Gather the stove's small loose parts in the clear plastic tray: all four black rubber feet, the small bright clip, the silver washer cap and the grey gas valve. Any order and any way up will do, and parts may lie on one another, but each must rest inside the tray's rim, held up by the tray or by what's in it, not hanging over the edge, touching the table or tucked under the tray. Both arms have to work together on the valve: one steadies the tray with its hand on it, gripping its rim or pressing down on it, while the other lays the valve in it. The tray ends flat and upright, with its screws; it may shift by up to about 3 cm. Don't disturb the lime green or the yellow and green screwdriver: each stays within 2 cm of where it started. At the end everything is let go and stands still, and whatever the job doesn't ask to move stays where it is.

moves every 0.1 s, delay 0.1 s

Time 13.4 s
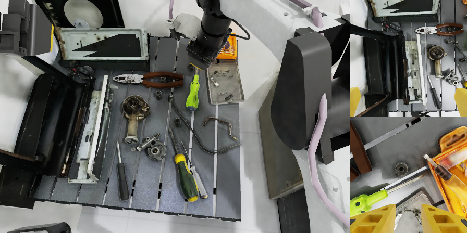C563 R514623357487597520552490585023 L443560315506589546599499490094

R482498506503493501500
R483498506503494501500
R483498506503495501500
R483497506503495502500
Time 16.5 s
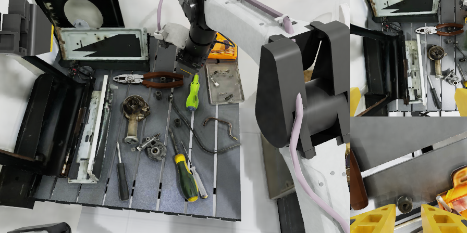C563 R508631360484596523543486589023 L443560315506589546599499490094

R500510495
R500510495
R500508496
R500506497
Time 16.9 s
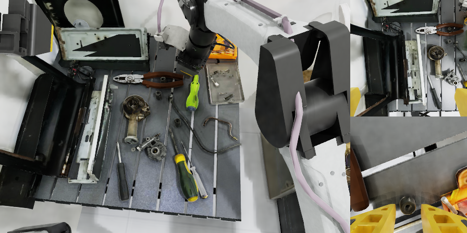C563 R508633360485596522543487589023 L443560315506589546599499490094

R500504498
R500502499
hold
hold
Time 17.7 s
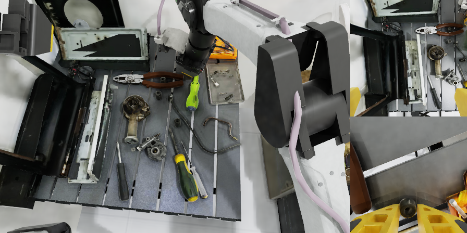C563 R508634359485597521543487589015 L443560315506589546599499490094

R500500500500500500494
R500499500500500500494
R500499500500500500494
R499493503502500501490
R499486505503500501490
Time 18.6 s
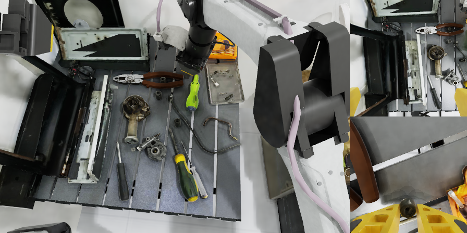C563 R507629357485597516542492590015 L443560315506589546599499490094

R507469498495503506490
R512475497499510505490
R518479489500517503490
R521474485501522503490
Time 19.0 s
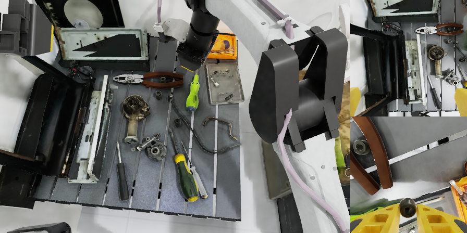C563 R508626354482598508545501589015 L443560315506589546599499490094

R523466485504525502490
R526466486505527501490
R528472485504528500490
R528477483503528499490
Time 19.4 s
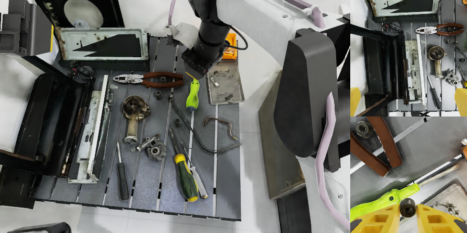C563 R512624347483598510563503577015 L443560315506589546599499490094

R529479484503529499490
R529478484503529499490
R527480487504529499490
R526483490504529499490
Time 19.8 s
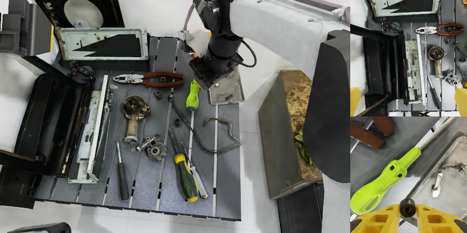C563 R518624339488599512581503559015 L443560315506589546599499490094

R523491493504523499490
R521498495504517499490
R517495499504511499490
R514495502504507499490
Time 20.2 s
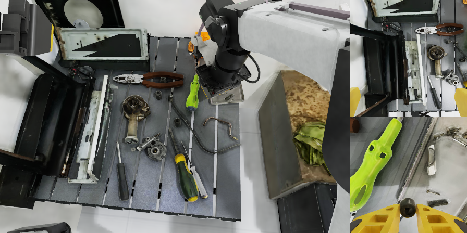C563 R523628334492599513591502542015 L443560315506589546599499490094

R510493506505505500490
R510495506505504500490
R510495505504503499490
R510495505503503499490
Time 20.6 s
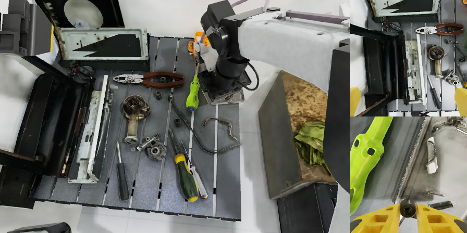C563 R523631333492599514592502539015 L443560315506589546599499490094

R510495506503503499490
R510497505503502499490
R510500504502502499490
R510500504502502499490
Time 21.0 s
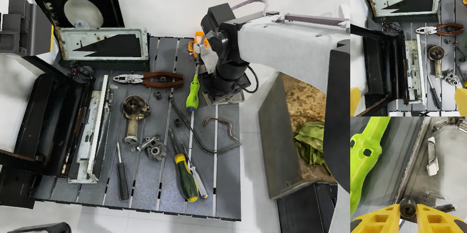C563 R523632334492599515592502539015 L443560315506589546599499490094

R510498505502502499490
R510497504
R510496504
R510495504
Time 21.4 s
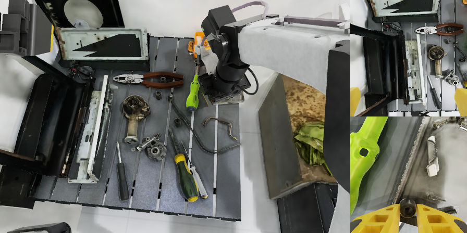C563 R523633334492598515592502538015 L443560315506589546599499490094

R509496504
R507496503
R502496501
R499496500
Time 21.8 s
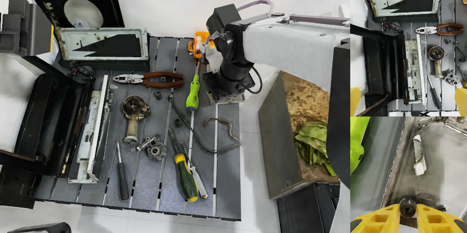C563 R526633335493598516593501536015 L443560315506589546599499490094

R498496500
R498496500
R498496500
R498496500
R498496500
R499496500
R499496501
R499497501
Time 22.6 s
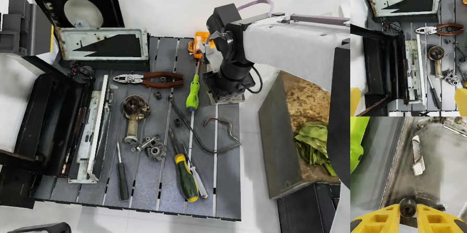C563 R526633335493598517593500536015 L443560315506589546599499490094

R500499500
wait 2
R499499501500500500514
R499499501500500500511
R499493504502500500508
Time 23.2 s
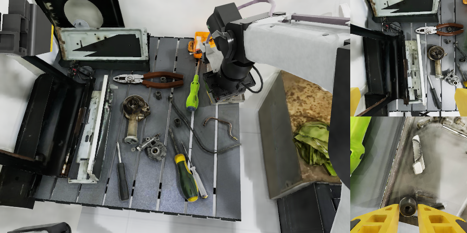C563 R526632335493598516593500536021 L443560315506589546599499490094

R498488508504500501500
R498478507504500501500
R499469506
R491464510502503500500
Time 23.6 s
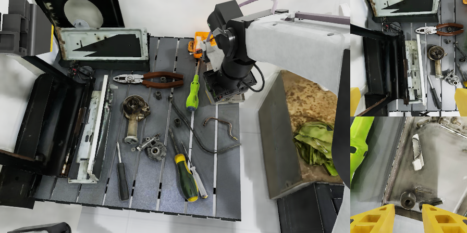C563 R526630334493598516593500536025 L443560315506589546599499490094

R482462515502505501500
R469474520502511501500
R459490520501515501500
R460507516498517500500
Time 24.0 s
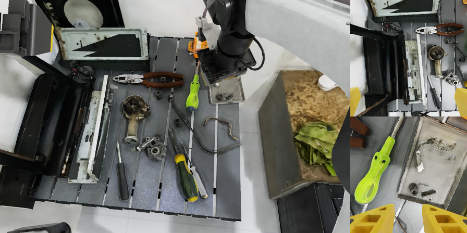C563 R521615338493598520595500533025 L443560315506589546599499490094

R462517514495519499500
R462516516496520499500
R462513519498520500500
R462516517498520500500
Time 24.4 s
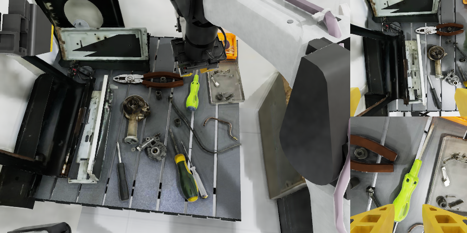C563 R508615342496598518598501519025 L443560315506589546599499490094

R465519516498519499500
R468522514498518499500
R476522511499515499500
R481523509499511499500
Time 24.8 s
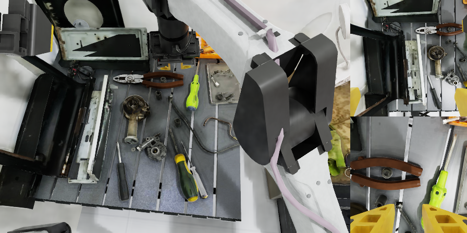C563 R497617346498599516600501503025 L443560315506589546599499490094

R486524507499509498500
R488525506499507498500
R489527503498505498500
R490526502498504498500
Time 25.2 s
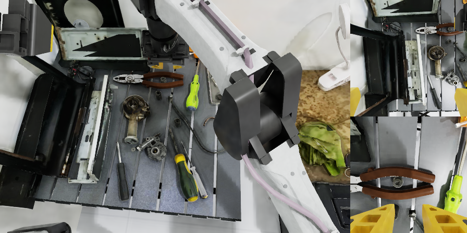C563 R493619349499599517600501496025 L443560315506589546599499490094

R491524502498503498500
R491524501497503497500
R492525499499503498500
R494523499498503498500
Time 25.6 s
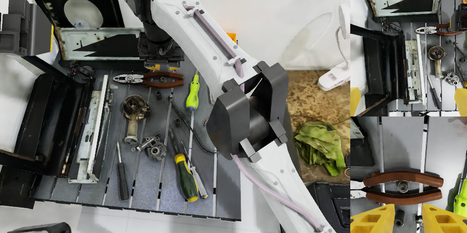C563 R491621349499599517600502494025 L443560315506589546599499490094

R496521499498502498500
R497519500
R497518500
R497518500
R497518500
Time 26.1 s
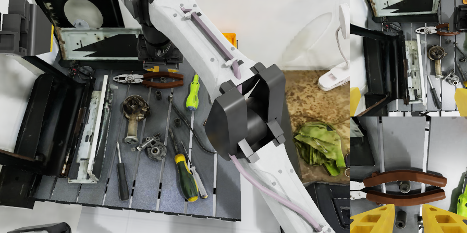C563 R490622349499599517600502493025 L443560315506589546599499490094

R497517499
R498510499
R498503501
R499498502
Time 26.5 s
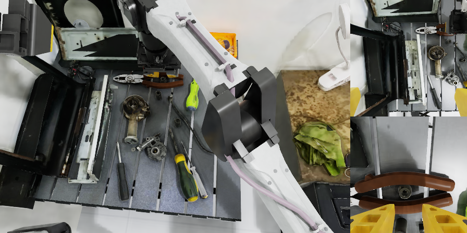C563 R490627348501599515600500492025 L443560315506589546599499490094

R500498502
hold
hold
R499505502501499500500
R499510503501498499500
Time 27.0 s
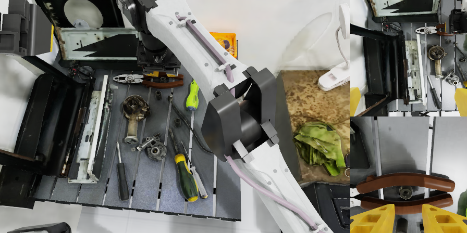C563 R490627349501599516600500492025 L443560315506589546599499490094

R499514502
R500513500
R500511499
R499510499
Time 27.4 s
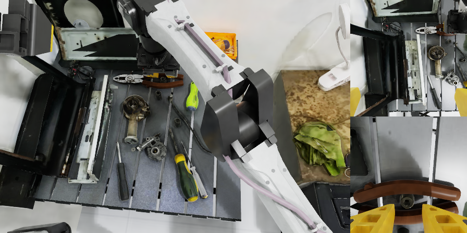C563 R489630350502599516600500492025 L443560315506589546599499490094

R499511499
R500512499
R500512498499498500500
R501509496
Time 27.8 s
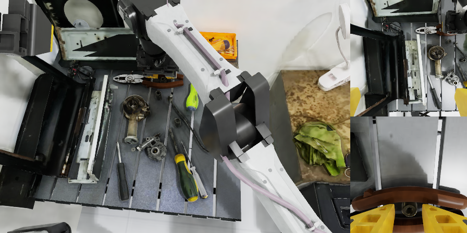C563 R489632351501599517600500492025 L443560315506589546599499490094

R501507497
R500506498
R500506497498498499500
R501506497498498499500
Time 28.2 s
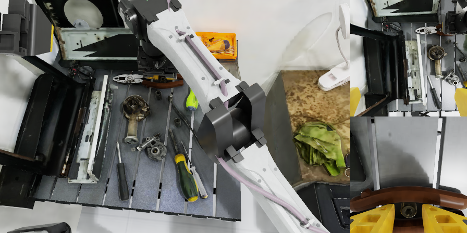C563 R489632351501598517600500492025 L443560315506589546599499490094

R500506497
R500505498
R501506498
R501506497
